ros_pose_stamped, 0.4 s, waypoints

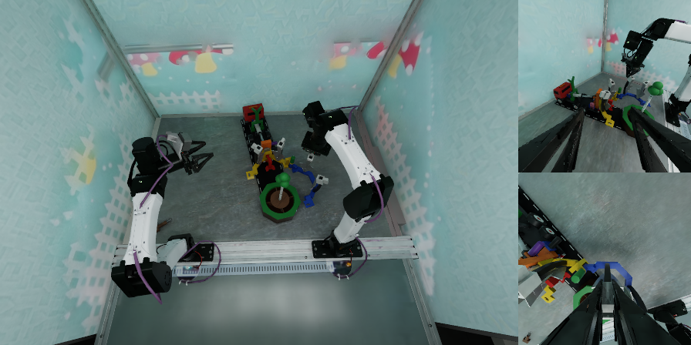R 341 -212 219, 23 -6 -97, -44 -90 -5, 12. L 280 185 340, 51 -85 -15, -85 -52 10, 60. Camera -148 6 953, 48 0 -88, -2 -100 -1
right_pose: {position: {x: 0.3414, y: -0.2122, z: 0.2187}, orientation: {x: 0.966, y: -0.228, z: 0.118, w: 0.002}}
right_gripper: {position: 0.0119}
left_pose: {position: {x: 0.2797, y: 0.1851, z: 0.3399}, orientation: {x: 0.679, y: -0.341, z: 0.549, w: 0.349}}
left_gripper: {position: 0.0596}

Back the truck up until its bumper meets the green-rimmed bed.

right_pose: {position: {x: 0.3454, y: -0.2143, z: 0.2027}, orientation: {x: 0.968, y: -0.234, z: 0.087, w: 0.006}}
right_gripper: {position: 0.0000}
left_pose: {position: {x: 0.3397, y: 0.1837, z: 0.3499}, orientation: {x: 0.676, y: -0.355, z: 0.547, w: 0.343}}
left_gripper: {position: 0.0604}
